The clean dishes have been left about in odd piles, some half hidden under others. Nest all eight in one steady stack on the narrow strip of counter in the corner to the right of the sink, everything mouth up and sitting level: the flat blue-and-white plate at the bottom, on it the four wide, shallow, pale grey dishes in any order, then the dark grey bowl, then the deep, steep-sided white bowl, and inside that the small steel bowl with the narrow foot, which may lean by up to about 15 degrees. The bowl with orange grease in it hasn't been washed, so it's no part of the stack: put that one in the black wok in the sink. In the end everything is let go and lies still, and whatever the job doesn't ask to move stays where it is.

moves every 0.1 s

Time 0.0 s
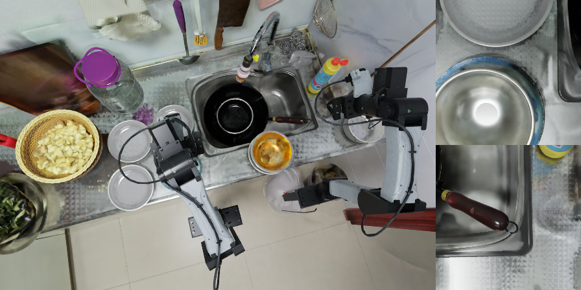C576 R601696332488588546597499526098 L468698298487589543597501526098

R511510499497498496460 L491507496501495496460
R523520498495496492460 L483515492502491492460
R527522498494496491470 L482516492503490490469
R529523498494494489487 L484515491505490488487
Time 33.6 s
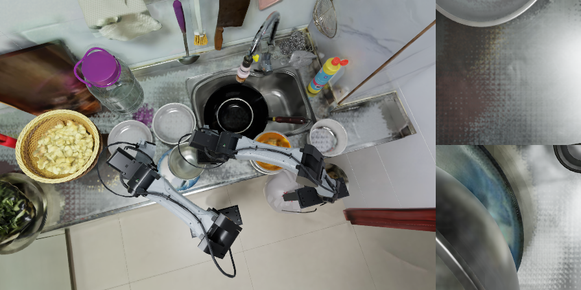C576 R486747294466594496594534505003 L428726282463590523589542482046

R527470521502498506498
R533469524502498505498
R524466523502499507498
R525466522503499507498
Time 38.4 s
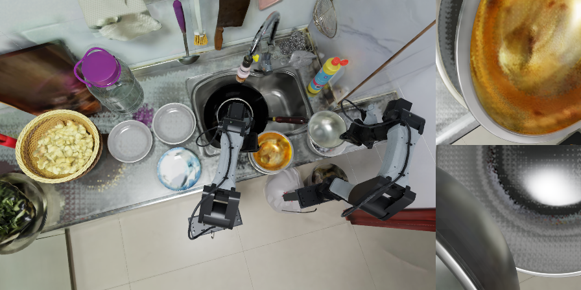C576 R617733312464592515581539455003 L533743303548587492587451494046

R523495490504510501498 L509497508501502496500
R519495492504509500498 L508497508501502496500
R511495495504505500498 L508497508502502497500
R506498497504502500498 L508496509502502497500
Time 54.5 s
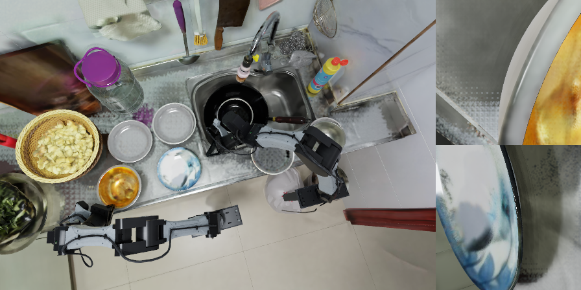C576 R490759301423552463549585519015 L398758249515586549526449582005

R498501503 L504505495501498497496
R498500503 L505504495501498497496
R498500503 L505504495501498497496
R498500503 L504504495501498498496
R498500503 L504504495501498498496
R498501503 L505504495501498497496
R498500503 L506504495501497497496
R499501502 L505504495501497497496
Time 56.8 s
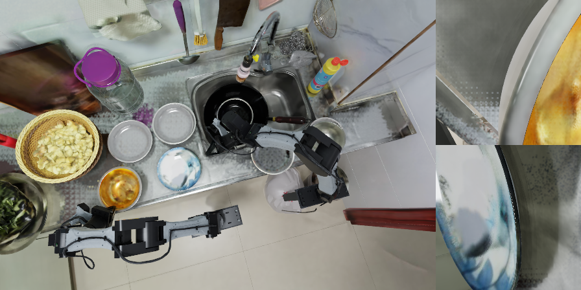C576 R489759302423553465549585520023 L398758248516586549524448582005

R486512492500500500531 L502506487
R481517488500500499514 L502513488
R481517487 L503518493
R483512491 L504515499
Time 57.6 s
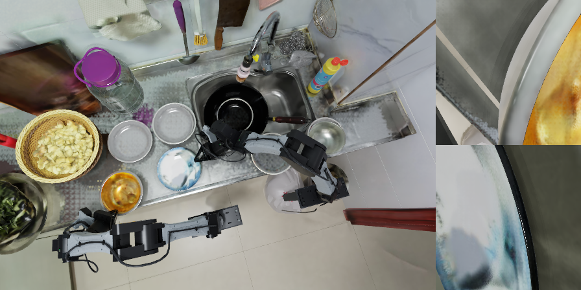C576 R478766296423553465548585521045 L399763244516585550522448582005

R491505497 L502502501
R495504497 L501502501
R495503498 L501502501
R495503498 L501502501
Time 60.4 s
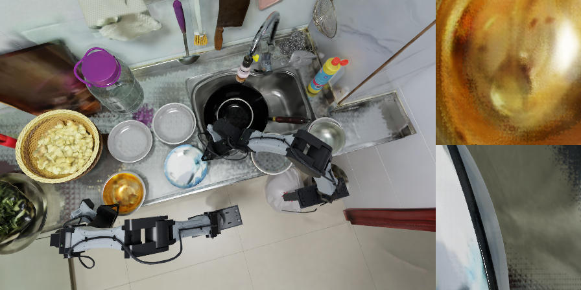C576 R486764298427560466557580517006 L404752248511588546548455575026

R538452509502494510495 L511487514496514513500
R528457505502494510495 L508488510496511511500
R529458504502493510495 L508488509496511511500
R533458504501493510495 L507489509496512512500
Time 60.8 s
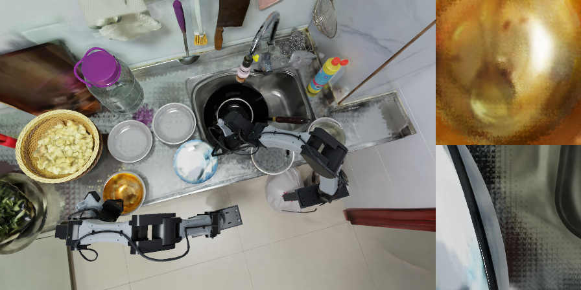C576 R496759301428560466557580518006 L406751253508589545561460569026

R539457505501493510495 L508489512496513513500
R528459505502494511495 L507489509496511511500
R528460503502494511495 L507489508495511511500
R533461501501494511495 L506490508495512512500
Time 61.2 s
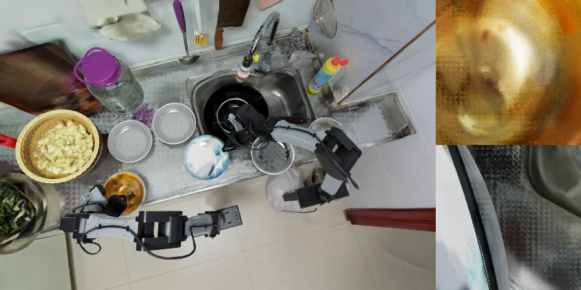C576 R507754305428560465557580518006 L408751256505590543571466561026

R540462502501495510495 L507490510495514513500
R529464502502495511495 L505490507495511510500
R528464500503496512495 L504490506495511510500
R533466498502497511495 L504492507495512512500
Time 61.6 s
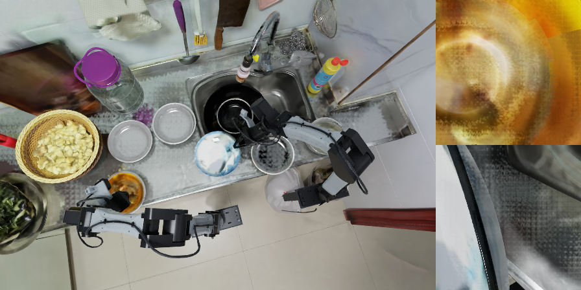C576 R518750307428560466558580518006 L410751260503591541581474553026

R541466499500499510495 L506492509495514513500
R530468500502499511495 L505490506495511511500
R529469498502500512495 L504490505495511511500
R533471495501502511495 L503492506495512512500
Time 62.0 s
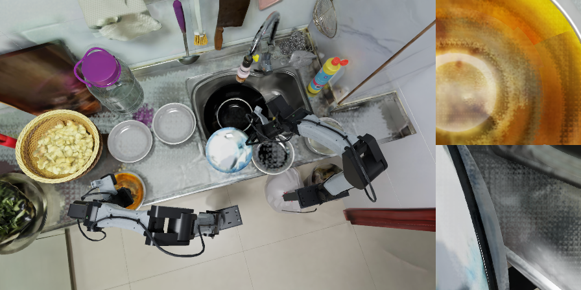C576 R528747309426560469558580516006 L412751262500592540588481544026

R540472495500504510495 L504492508495514513500
R529473496502503511495 L504491506496511511500
R528475495502504511495 L503491504495511511500
R532477493501506511495 L503492505495511512500
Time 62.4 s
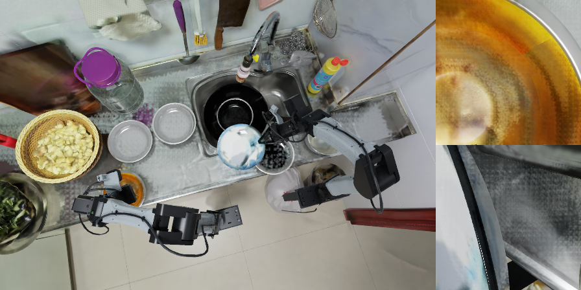C576 R542744310423560477559580511006 L413751266496592538594490532026

R540477493501509510495 L503493507495513513500
R528478493502506510495 L503492505496510511500
R527479493502507510495 L503492505496511512500
R530482491502509510495 L503492506495513513500
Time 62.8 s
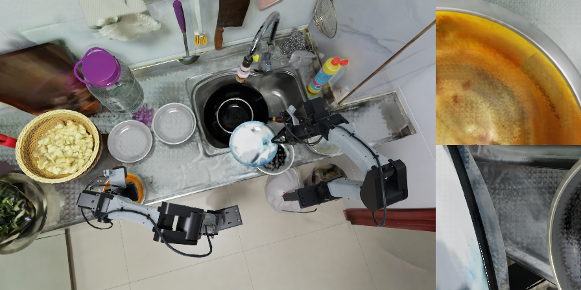C576 R555742310420559488559580503006 L414751268492592538598500521026

R534484491502512509495 L504492507495514514500
R534483492503513510495 L503493508495515516500
R535484491503514510495 L504493508496516517500
R526486492503510509495 L504493506496514514500
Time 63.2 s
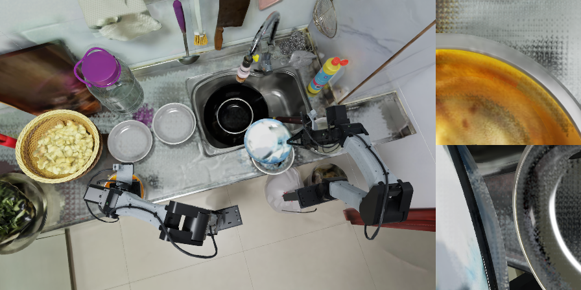C576 R569741309420560503559580491006 L415752272486591538599513505026

R524486493505510509495 L504493507496515515500
R527486494506512509495 L503494509496517517500
R532487493506514509495 L505494511496520519500
R531487495508513509495 L506494512496521519500
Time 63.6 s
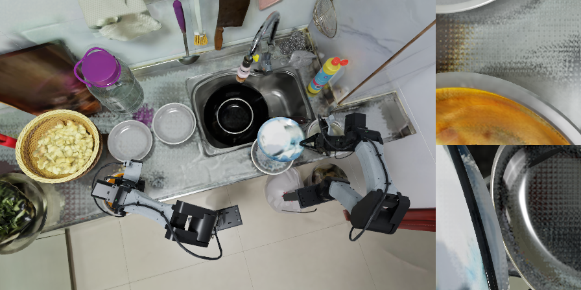C576 R579740308421560515557580480006 L416752275480589540596526490026

R529487497510512508495 L506494512497521519500
R528487498511512507495 L505494513497521520500
R528488499511513506495 L506494514498521520500
R530489501511513505495 L507493515498521519500
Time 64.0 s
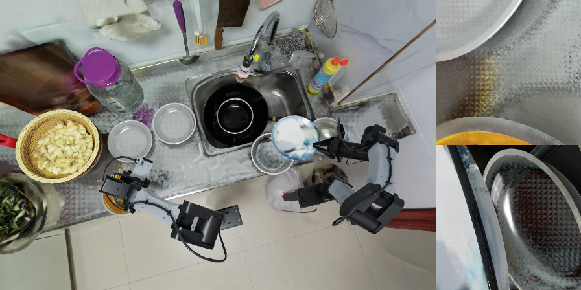C576 R593739306424558531549581469006 L418753280472585545583545467026

R533490502511514504495 L508493516498521519500
R536490503511515502495 L508493517498522519500
R539489504512516500495 L508493517498521519500
R541488505511517499495 L508492517498520519500
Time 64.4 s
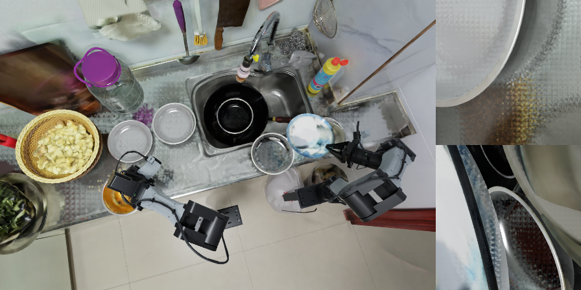C576 R604740305430556544542583462006 L419754284468581550567557452026

R531488505510512499495 L507492513498515515500
R531489504509513499495 L506492513499514514500
R535489503508516500495 L505491514500513515500
R536489503507517500495 L506492513501513514500
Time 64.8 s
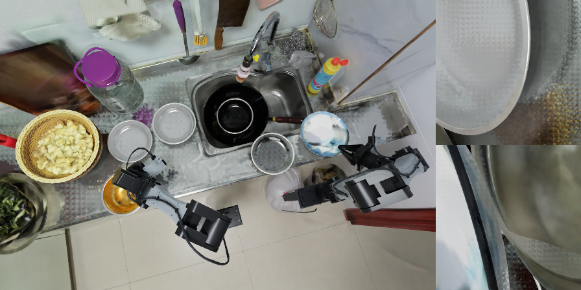C576 R618740304440555558536583458006 L421754289464575555547566441026

R537489503507517500495 L506492509501509510500
R539489503506519500495 L504492505501505506500
R537489504506518500495 L502490504501502504500
R539489504506519500495 L501489504501501503500
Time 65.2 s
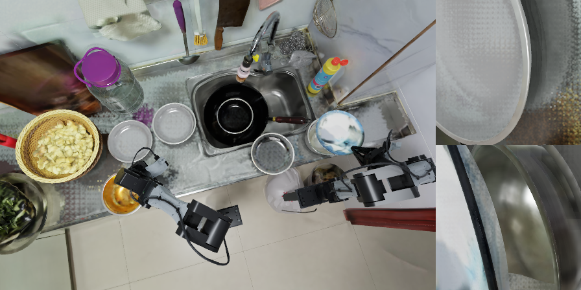C576 R630740303452556567531583453006 L422755290464574556541567438026

R542489504506521502495 L501489504501501503500
R540488504506520502495 L501489503502500503500
R540487506507521503495 L500490503502500503500
R542487507507522503495 L501490503502500503500
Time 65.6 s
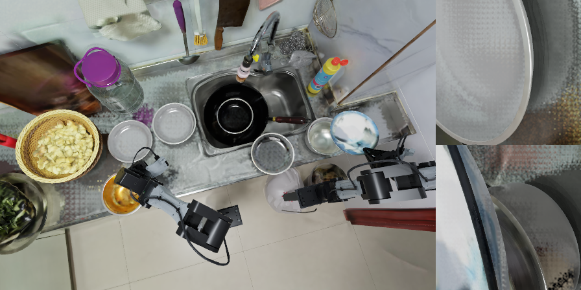C576 R643741302465558573525581447006 L422754290464574557541567438026

R541487507508522504495 L501491503
R541488508508522505495 L501491503
R542491510509522505495 L501490503
R534489509509518505495 L501490503
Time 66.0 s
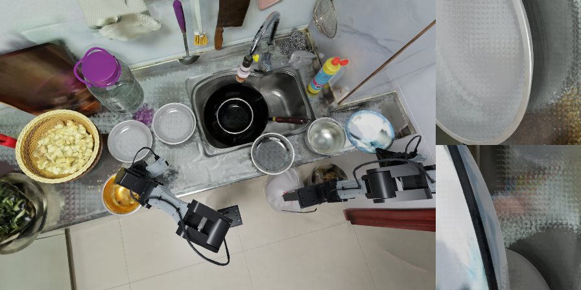C576 R656744303480560578517580443006 L422754290464574557541567438026

R527495514509514507495 L501490503
R525502519509510505495 L501490503
R515511524509504506495 L501490503
R498512526509498508495 L501493502
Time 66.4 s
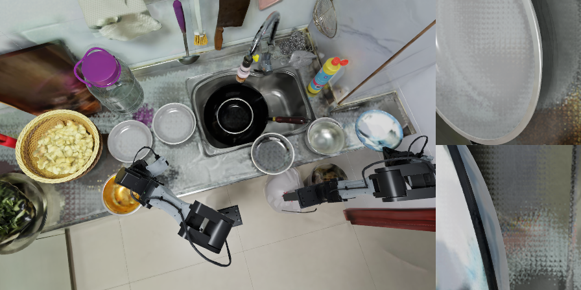C576 R666751306487560579513580441006 L422752291462573558539569439026

R489511525509496508495 L500497501
R488508521509496506495
R489502517509497506495
R490500513510498505495
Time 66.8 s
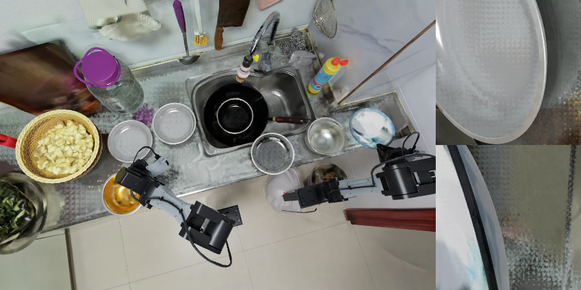C576 R665758310481560578513580442006 L422752291462572558538569439026

R491499511510499504495
R491498509510499504495
R490497509509499505495
R491496509509499504495
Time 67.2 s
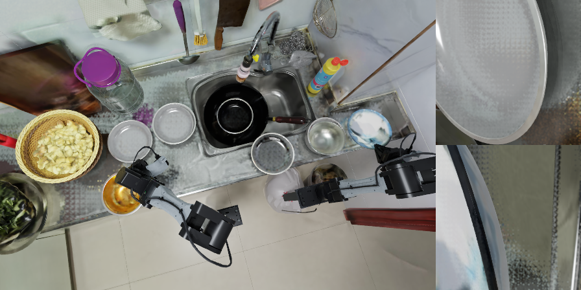C576 R665761311480560578513580442006 L422752291462572558538569439026

R491496510510499503495
R491497509510499503495
R491495509509499504495
R491491509509500503495
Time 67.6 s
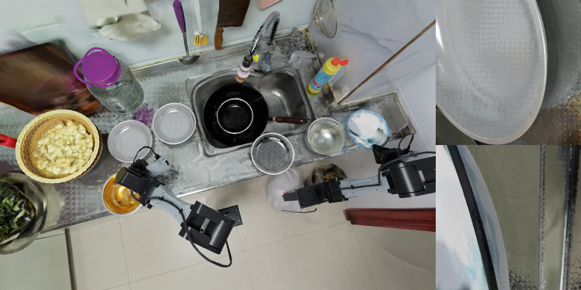C576 R665764311480559578513580442006 L422752291462572558539569439026

R492488509510500502495
R491487508509500503495
R491486508509500503495
R492486508509500503495
R492486508509500503495
R492486508509500503495
R492486508509500503495
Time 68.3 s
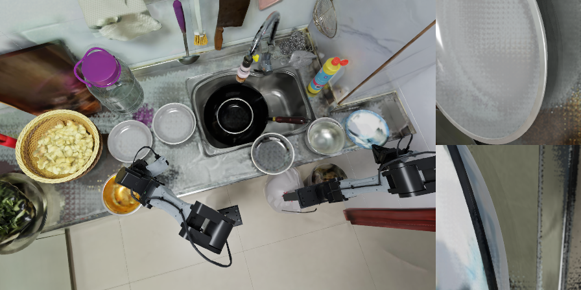C576 R665764311480559578513581442006 L422752291462572558539569439026

R492486508509500503495
R494486507509500503495
R496487506508500502495
R499489505506500500495
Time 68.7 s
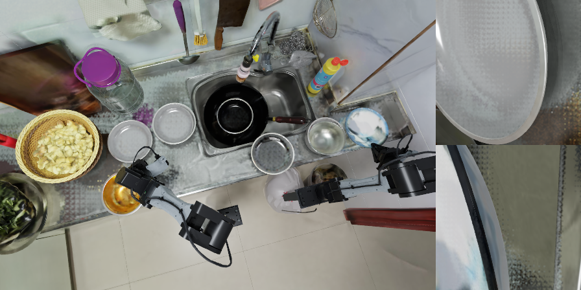C576 R663763313478555580511583446006 L422752291462572558539569439026

R499491504505500500495
R499492503504500500495
R499492503504500500495
R499492503504500500495
R499492503504500500495
R499492503504500500495
R499493502503500500495
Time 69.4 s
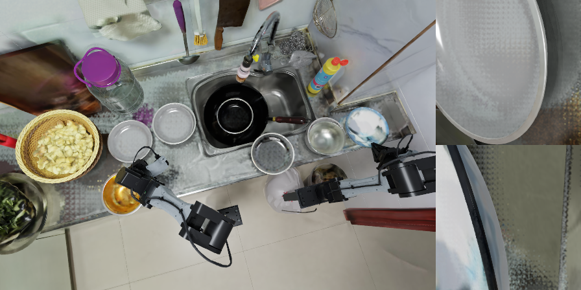C576 R663763313478555581511584447006 L422752291462572558539569439026

R499493502503500500495
R500493502503500499495
R500494502503500499495
R500494502
R500494502
R500494502
R503502502503500499495
R506508502503500498495
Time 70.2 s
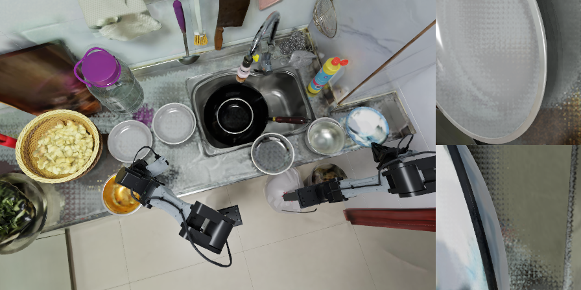C576 R664763313479554582512584448006 L422752291462572558539569439026

R506509501
R503513500
R502513500
R502513500
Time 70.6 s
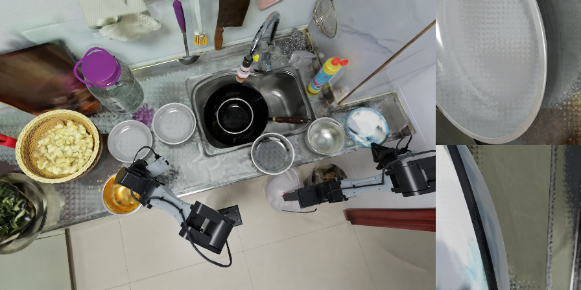C576 R665766313479553582512584448006 L422752291462572558539569439026

R501510500
R500509500
R500509500
R499510499
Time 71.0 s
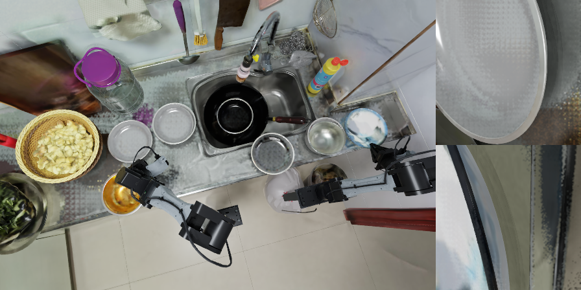C576 R665769314479554582513584448006 L422752291462572558539569439026

R499511499
R499509499
R499506499
R499505499
